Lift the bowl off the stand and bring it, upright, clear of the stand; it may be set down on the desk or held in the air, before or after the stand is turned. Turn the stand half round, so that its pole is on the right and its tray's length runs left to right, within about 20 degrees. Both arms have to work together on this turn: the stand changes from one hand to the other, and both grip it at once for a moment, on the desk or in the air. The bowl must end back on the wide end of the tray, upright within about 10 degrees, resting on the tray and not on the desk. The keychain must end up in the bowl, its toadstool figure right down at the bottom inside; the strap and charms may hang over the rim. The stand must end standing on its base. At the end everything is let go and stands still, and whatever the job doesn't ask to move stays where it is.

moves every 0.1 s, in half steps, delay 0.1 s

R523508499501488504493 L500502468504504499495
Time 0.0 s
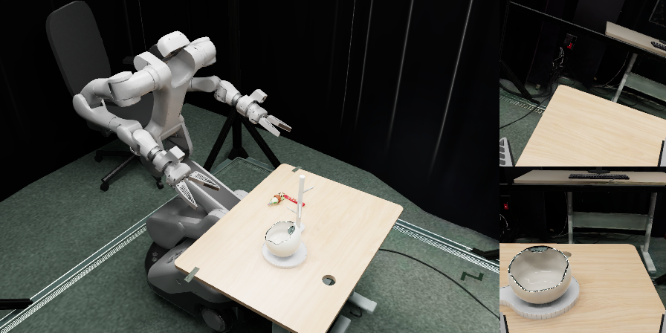C535 R462766583577540450446498416119e342725687 L538760691579533448457468415119e396726770

R547514497500476507493 L498506436508510497495
R576514494500464507484 L496506399511516498487e587580535
R591518492501456512488 L497510379515520497490e618606521
R599518489499452513483 L496506362515524494486
R599514486498452511489 L501504366514522493491
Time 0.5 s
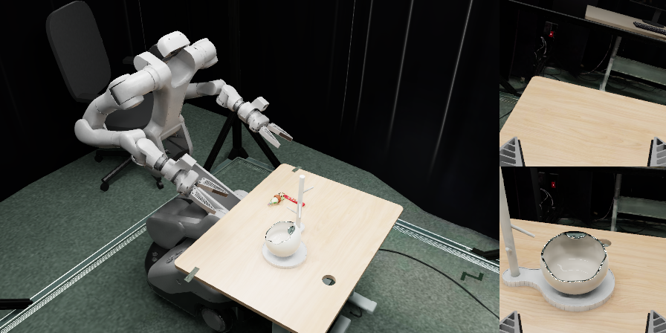C535 R479773583584549478476496403092e348745660 L537763667572538442446478419098e415742769

R595516484498452511483 L502504368514520493487
R591516482499452513489 L503504370515520494491
R591518482497452514483 L506504370515520494486
R591516477496454512488 L507502372515520494491
R593512473496454512482 L507502372515520494487
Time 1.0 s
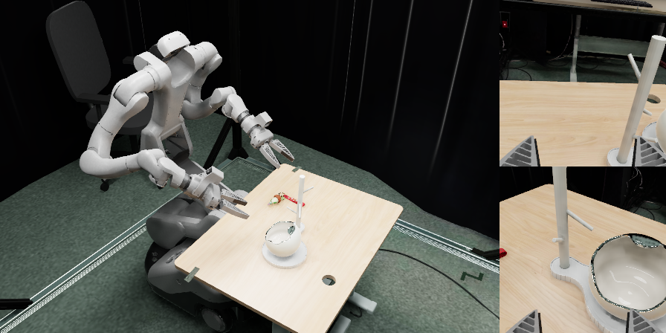C535 R502781583579559516521498402061e366752615 L536767633562545435431490428074e445761750

R592508469496454512489 L507502372514518493491
R578496462496464508489 L508500398513514494491
R564484459494476502495 L509498424509510496500
R537484473494488499500 L507496461503504498500
R517484482 L504496488
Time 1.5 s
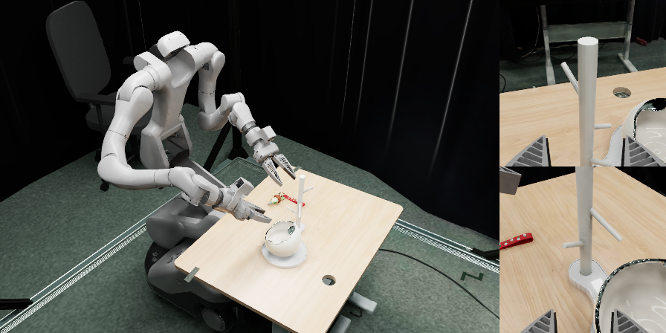C535 R519784580567565536548500412043e386745591 L537768611556549433423499436059e464764731

R503496493
hold
hold
R517526503500502500500
R533552509500506500500
R534560511
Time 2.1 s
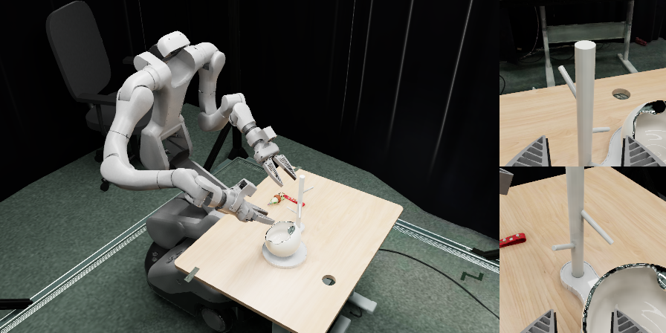C535 R522789580567566535546500411043e389745592 L537768611556549433423499436059e464764730

R528558510
R519544507
R512530504
R507514500500502500460
R504504499500502500460
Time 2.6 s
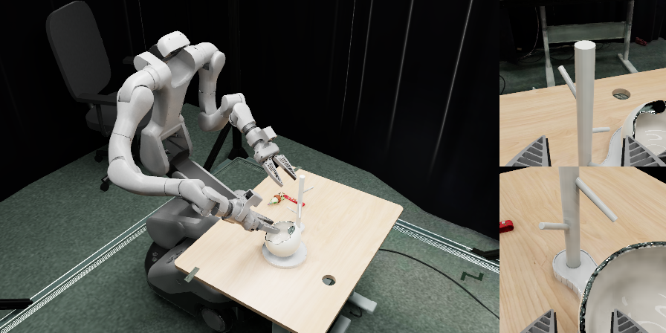C535 R525800582568565534546500411023e392749595 L537768611556549433423499436059e464764730

R502500499500500500478
R502500499500500500492
R503500501500500500493
R501500502500500500493
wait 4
R496470498500502500493 L508506490500496500500
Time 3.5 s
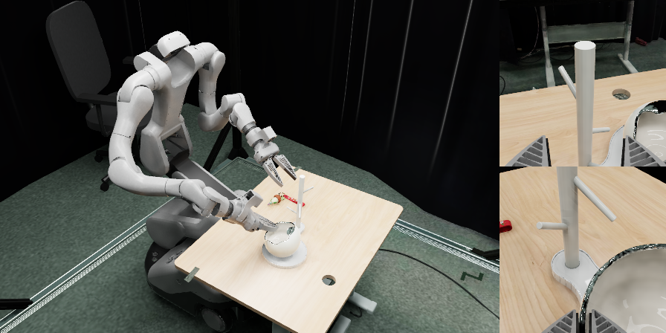C535 R526800582568565534545500411008e390749596 L537768611556549433424499436059e464764729

R489438495 L515512480500492500500
R441448477500520500493 L520518469500488500500
R393478464500536500493 L526520463500484500500
R359520470502540503493 L526522460498484501495
R354532481506538506493 L526520460498486501495
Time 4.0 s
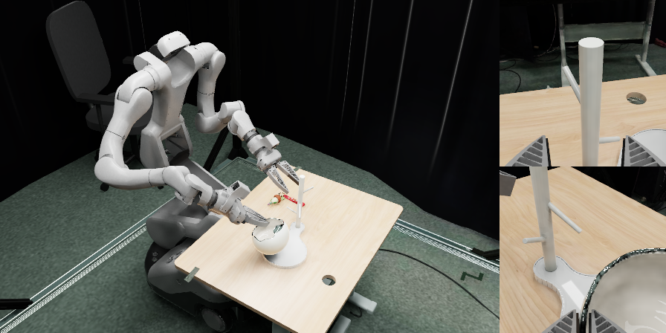C535 R510787571575564517524497403008e377749602 L543772604564549440432500427057e462763722

R360540482506540506493 L525520466500488500500
R366542480505540504493 L522516468500490500500
R415566495504524502493 L519514475e526494485
R461588507504508502493 L520512479e537498497
R490560507 L522510490
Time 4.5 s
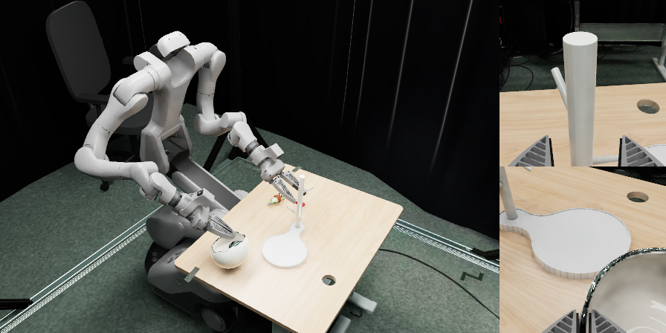C535 R485800566576565499499500400008e357752621 L548777597567549445437499422054e462761715

R496530498 L514508493
R496514498498500501536 L507506496498500501460
R494510499498500501536 L503504498498500501460
R496506501500500500526 L500502500501500502466
R497504502500500500505 L499504503501500502479
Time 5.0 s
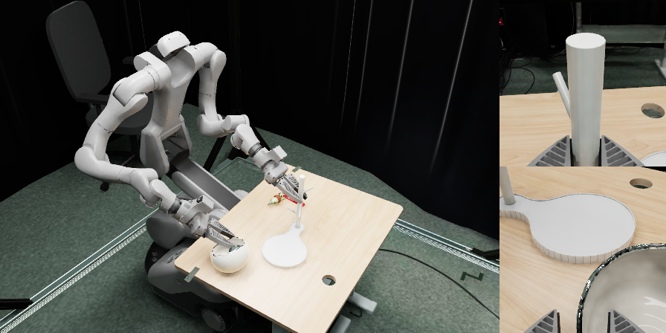C535 R485803566576565499499499400042e356752623 L550777595568548445437500422021e465761714

R497504502 L499504503501500502480e509500506
L499504503500500500480e509502506
hold
hold
hold
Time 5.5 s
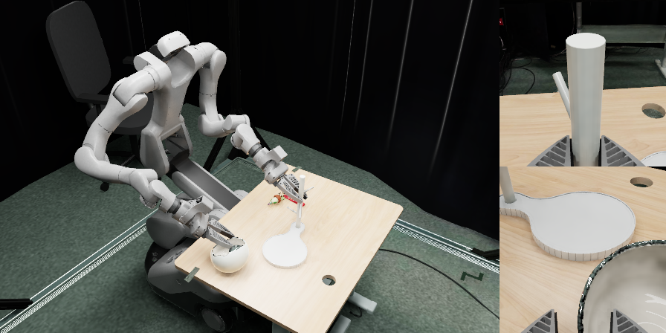C535 R485803566576565499499499400042e356752623 L550777596568548445437499422021e467761716

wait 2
R497470499 L498480504501510502490
R494440499 L496456505501520502490
R505412511503494498500 L502444513499534498490
R517400525504490495500 L501446516498546497490
R541394532503482486505 L504460524499550496490
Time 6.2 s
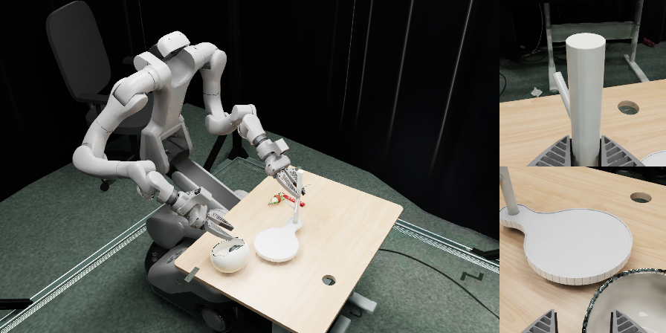C535 R485788568577564501501501400042e357751619 L547770597551549430420497440021e479758724

R556398544505476482505 L503470522501552494490
R564398544505474479506 L503478522501550494490e625432606
R567398542504472478500 L506478520501550494490
R570400547504470478505 L511484524501548494490
R570398547504472478500 L513484523499548496490
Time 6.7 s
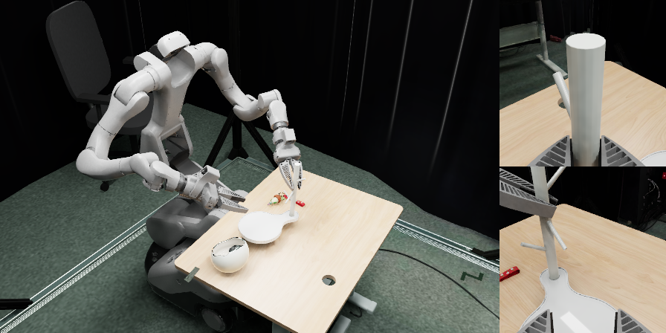C535 R500765581584549524526504403050e365750608 L543767601512549414401497484021e507744746

R571396544503472476505 L508486519499550496490
R570396542503472476500 L508484519499550496490
R571400544504472478505 L511480517497548495490
R575402546504470478500 L512478514497548495490
R582420546504470481500 L506478513497550495490
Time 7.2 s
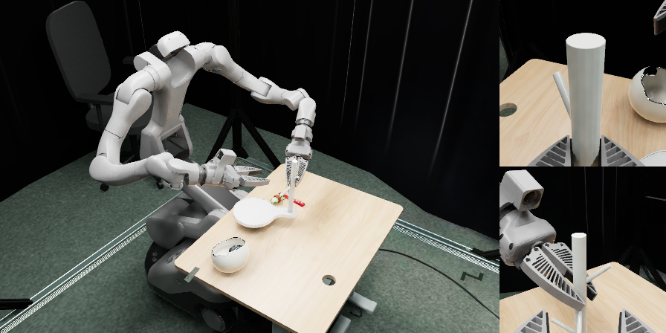C535 R518744595581532548550502414057e383748598 L539768606471550418405497531021e523724748

R587434547503470483500 L507472510495550496490
R592464546501472487500e600470459 L507472503495540496490
R595486544499474491500e603466466 L505472497495530496490e534432436
R577496532498478494500 L501480494496516498490e525442466
R564496527498480494500 L521472495495502496490
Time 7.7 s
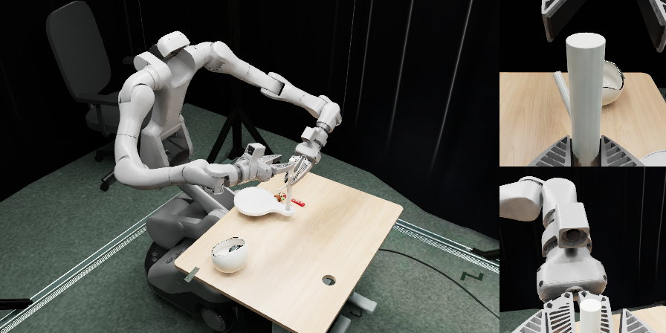C535 R539741610568526568571500429057e404744590 L538766608447549431420497560021e531712734

R543496521499486496500 L512482497
R529492514501490497500e535474484 L502492499
R514492507499494498460e512478482 L501494497e507480503
R508486487499500498460 L498494497e506480501
R502488492499502498462 L510488500
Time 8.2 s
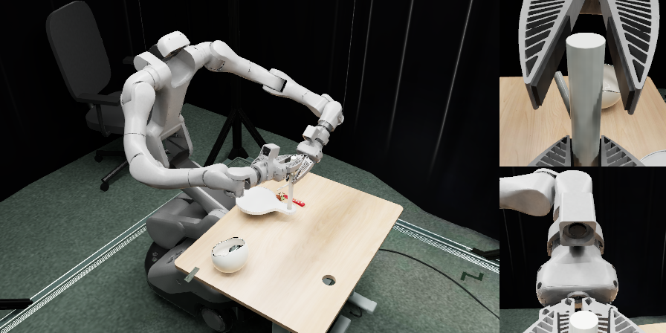C535 R545742614563525574576499435021e415740589 L539765608447549430420498560021e533708734

R499494496500500500479 L502496499
R499498496500500500479
R499498496500500500479
R499498496
R499498496
